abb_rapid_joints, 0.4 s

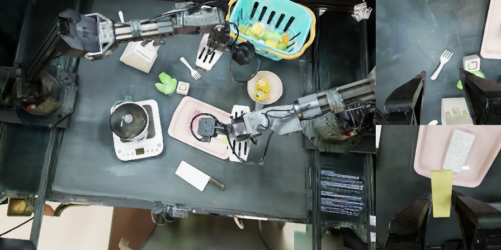R joints 16 0 27 -1 59 20, -98 -148 99, 0 4 -100, 100 -4 -1, 25. L joints 15 41 -42 0 89 32, 143 -50 120, -1 1 -100, -95 32 1, 48. Camera -247 -15 953, 21 1 -98, 9 -100 1
T_ROB_R: MoveAbsJ [16.5,0.5,26.9,-0.5,59.0,19.9], vmax, fine, tool0;
T_ROB_R: g_MoveTo 25.2;
T_ROB_L: MoveAbsJ [14.9,41.4,-42.0,0.2,89.5,32.4], vmax, fine, tool0;
T_ROB_L: g_MoveTo 47.6;

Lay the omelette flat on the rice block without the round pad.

T_ROB_R: MoveAbsJ [10.7,5.4,22.4,0.1,57.6,27.8], vmax, fine, tool0;
T_ROB_R: g_MoveTo 0.0;
T_ROB_L: MoveAbsJ [14.9,41.0,-41.9,0.3,89.4,32.4], vmax, fine, tool0;
T_ROB_L: g_MoveTo 48.2;
